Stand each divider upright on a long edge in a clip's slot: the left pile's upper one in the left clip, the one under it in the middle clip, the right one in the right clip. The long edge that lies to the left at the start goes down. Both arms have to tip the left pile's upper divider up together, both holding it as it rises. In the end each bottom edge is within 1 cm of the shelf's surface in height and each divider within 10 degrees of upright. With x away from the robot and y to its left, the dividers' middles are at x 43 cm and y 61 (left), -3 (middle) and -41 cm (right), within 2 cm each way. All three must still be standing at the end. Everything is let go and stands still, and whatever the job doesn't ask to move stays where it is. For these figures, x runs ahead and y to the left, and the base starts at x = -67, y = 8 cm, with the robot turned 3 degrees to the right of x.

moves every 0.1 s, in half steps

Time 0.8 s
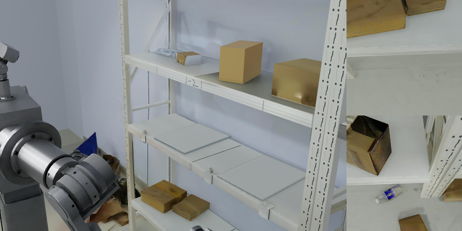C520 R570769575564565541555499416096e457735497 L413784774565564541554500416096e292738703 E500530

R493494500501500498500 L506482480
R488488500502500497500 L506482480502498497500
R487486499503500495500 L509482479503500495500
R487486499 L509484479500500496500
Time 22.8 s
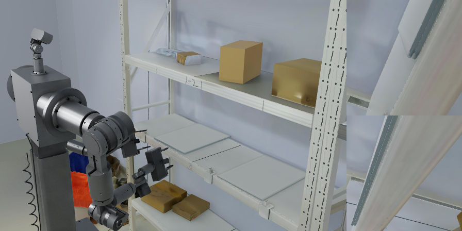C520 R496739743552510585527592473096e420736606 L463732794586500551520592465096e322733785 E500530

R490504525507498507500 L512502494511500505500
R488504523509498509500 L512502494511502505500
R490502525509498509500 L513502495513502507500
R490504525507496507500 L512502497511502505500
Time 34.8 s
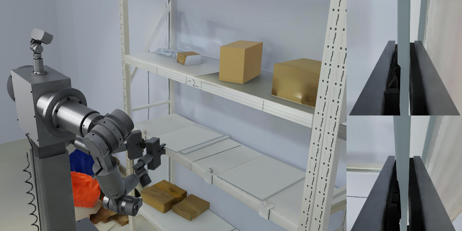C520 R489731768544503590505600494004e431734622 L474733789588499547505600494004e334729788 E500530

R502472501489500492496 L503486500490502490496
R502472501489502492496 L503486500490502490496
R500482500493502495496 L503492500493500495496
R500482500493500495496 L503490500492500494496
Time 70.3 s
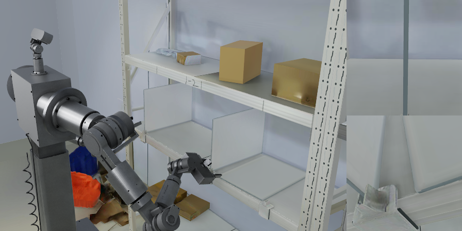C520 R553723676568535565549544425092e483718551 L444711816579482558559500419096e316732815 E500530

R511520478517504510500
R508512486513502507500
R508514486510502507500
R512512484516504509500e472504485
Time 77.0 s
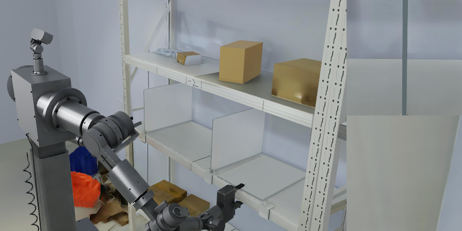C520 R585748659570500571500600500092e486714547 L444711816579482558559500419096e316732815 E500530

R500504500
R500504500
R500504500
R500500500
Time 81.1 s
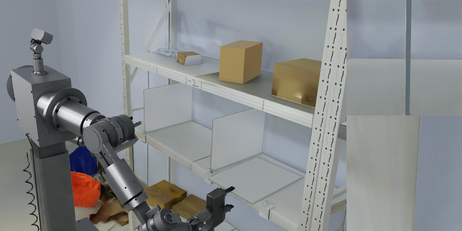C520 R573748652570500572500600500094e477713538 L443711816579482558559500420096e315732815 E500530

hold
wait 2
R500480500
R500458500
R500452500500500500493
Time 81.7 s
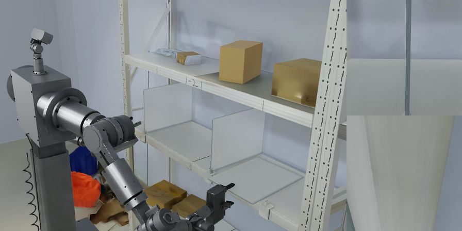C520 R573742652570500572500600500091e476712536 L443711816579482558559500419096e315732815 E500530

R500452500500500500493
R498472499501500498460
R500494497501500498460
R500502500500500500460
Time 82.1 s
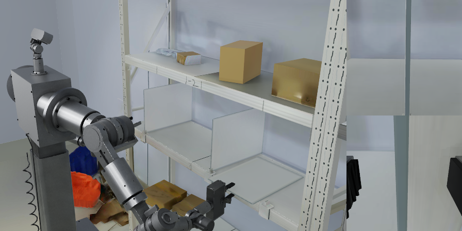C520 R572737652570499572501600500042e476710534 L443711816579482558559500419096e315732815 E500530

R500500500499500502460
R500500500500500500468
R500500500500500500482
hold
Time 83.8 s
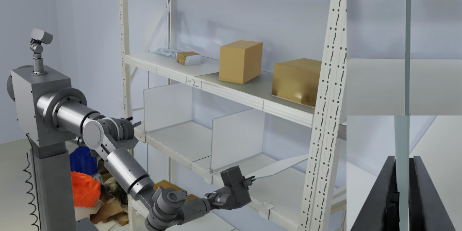C520 R593712635572507569534583456004e488687521 L443711816579482558559500419096e316732815 E500530

R535454471471502479496
R533458475474502478496
R530460475474500478496
R529462477471500479496
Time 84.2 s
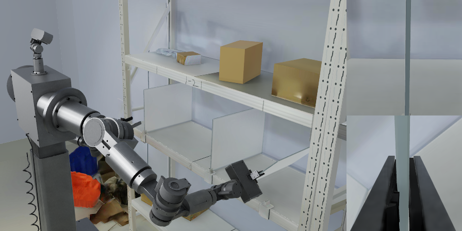C520 R601703629574510566546564439004e492677518 L443711816579482558559500419096e316732815 E500530

R528464478471502479496
R525466479474502478496
R522470479472500480496
R520474482471500479496
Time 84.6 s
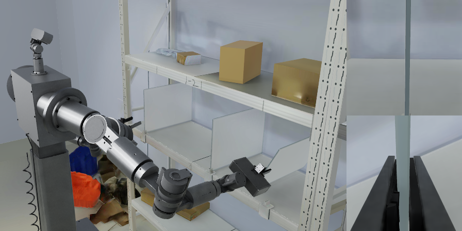C520 R606696624577511563554541427004e494669517 L443711816579482558559500419096e316732815 E500530

R518478486471500479496
R515478489472502480496
R514482491471502479496
R510484493475500480496
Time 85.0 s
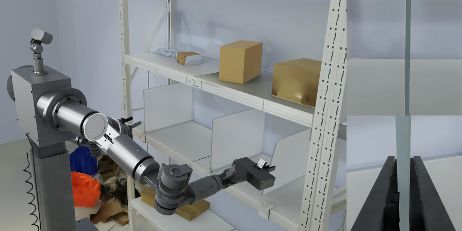C520 R609692621579512560558515420004e495666517 L443711816579482558559500419096e316732815 E500530

R507488493476500482496
R506492495482500487496
R503494500489500492496
hold
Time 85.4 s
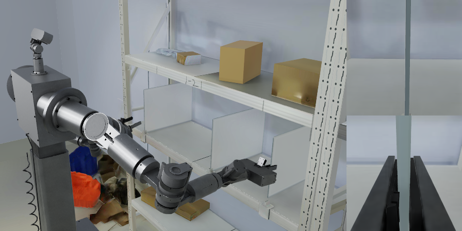C520 R610690620580513558559500419004e496665517 L443711816579482558559500419096e316732815 E500530

hold
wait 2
R500502500
R502508501
R502514501
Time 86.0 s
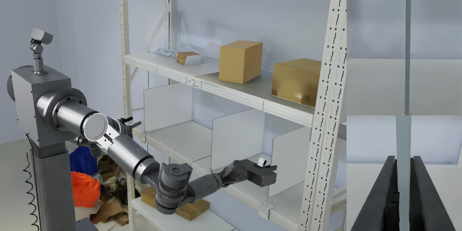C520 R611692621580513558559499419004e496666517 L443711816579482558559500419096e316732815 E500530

R500516500
R500512500
R500512500
R500514500
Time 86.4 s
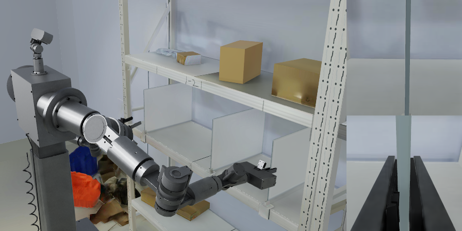C520 R611695621580513558559500419004e495668517 L443711816579482558559500419096e316732815 E500530

R500514500
R500512500
R500512500
R500512500
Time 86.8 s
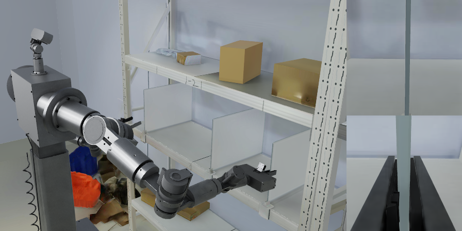C520 R611697621580513558559500419004e495670518 L443711816579482558559500419096e316732815 E500530

R500508500
R500508500
R500508500
R500508500
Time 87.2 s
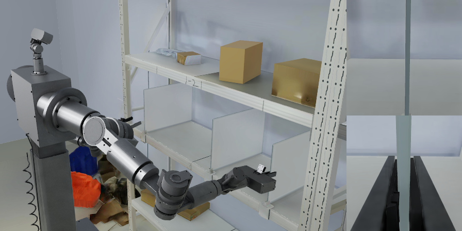C520 R611699621580513558559500419004e495672518 L443711816579482558559500419096e316732815 E500530

R500508500
R500506500
R498506499
R500506497
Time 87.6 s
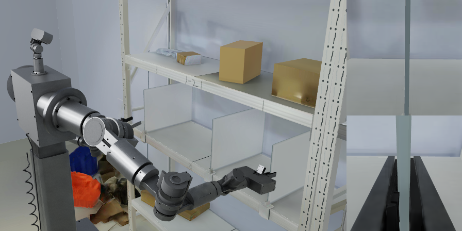C520 R611700621580512558559500419004e495673518 L443711816579482558559500419096e316732815 E500530

R500500500
hold
hold
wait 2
R501502498500500500539
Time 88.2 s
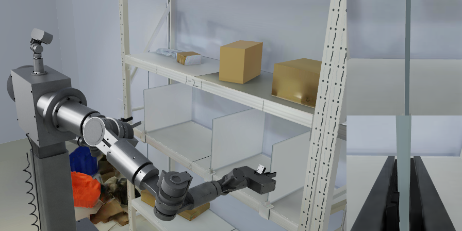C520 R611700621580512558559500419014e495673519 L443711816579482558559500419096e316732815 E500530

R501502498500500500539
R500500500500500500518
hold
hold
hold
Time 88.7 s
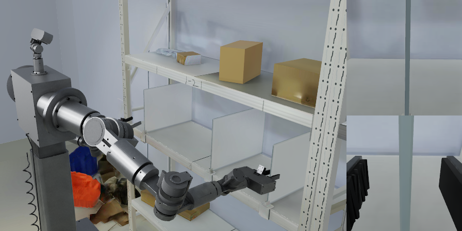C520 R611700621580512558559499419042e495673519 L443711816579482558559500419096e316732815 E500530

R482488487500500500540
R464474474500500500540
R461476469500500500528
R462476470500500500514
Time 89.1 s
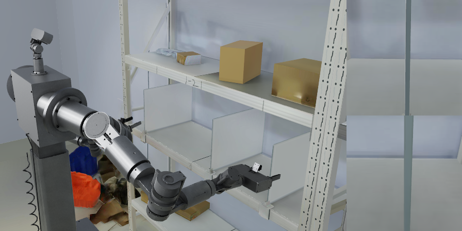C520 R604694616580512559559500419094e488669513 L443711816579482558559500419096e315732815 E500530

R461476469
R461476469
R463474469
R461474469
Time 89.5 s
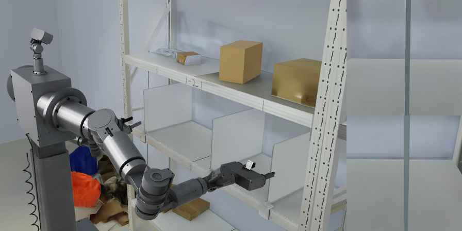C520 R595688610580512559559500419095e480664507 L443711816579482558559500419096e316732815 E500530

R477486481
R496498495
hold
hold
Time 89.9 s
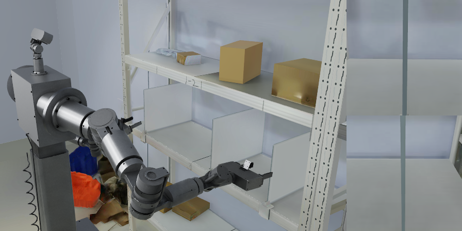C520 R593687607580512558559500419095e477662505 L444711816579482558559500419096e316732815 E500530

hold
hold
hold
hold
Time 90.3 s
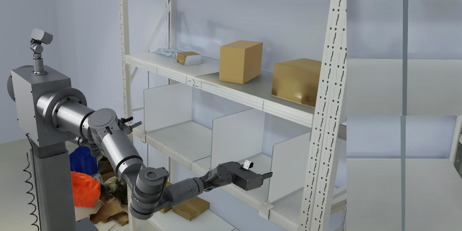C520 R593687607580512558559500419095e477662505 L444711816579482558559500419096e316732815 E500530

hold
hold
hold
hold
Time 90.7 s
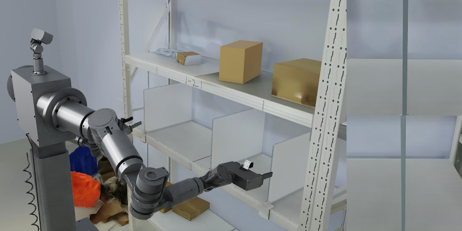C520 R593687608580512558559500419095e477662505 L444711816579482558559500419096e316732815 E500530

hold
hold
hold
hold
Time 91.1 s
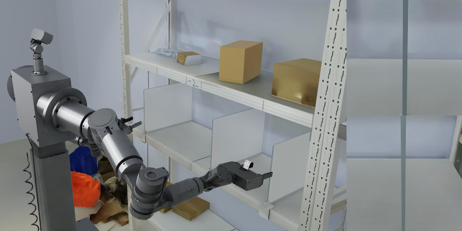C520 R593687608580512558559500419095e477662505 L444711816579482558559500419096e316732815 E500530

done
